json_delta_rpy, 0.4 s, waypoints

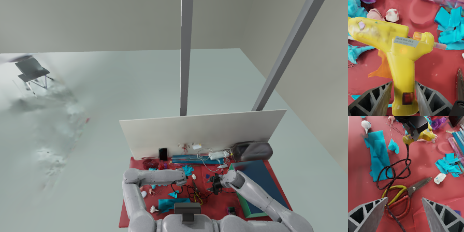R 294 -180 205, 14 56 -82, 97 -24 0, 45. L 358 27 97, 22 4 -97, 27 -96 3, 29. Camera -81 41 1311, 70 2 -71, 0 -100 -2

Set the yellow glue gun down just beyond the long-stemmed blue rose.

{"right": {"position": {"x": 0.0, "y": 0.1, "z": -0.1}, "rotation": {"roll": 0.0, "pitch": 0.1, "yaw": 0.2}}, "left": {"position": {"x": -8.6, "y": 23.9, "z": -52.5}, "rotation": {"roll": 0.9, "pitch": 0.2, "yaw": 0.1}, "grip": 0.00}}
